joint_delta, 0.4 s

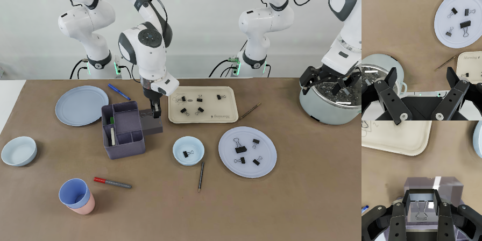R joints 32 1 3 -126 -1 128 -64, 436 -100 99, 1 -2 -100, 98 19 1, 41. L joints 5 -3 -8 -99 1 93 5, 529 423 307, -6 3 -100, -7 -100 -3, 88. Camera 1041 -33 886, -58 3 -81, 3 100 2

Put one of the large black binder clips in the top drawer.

R497497497501520500471460 L500500500500500500500501
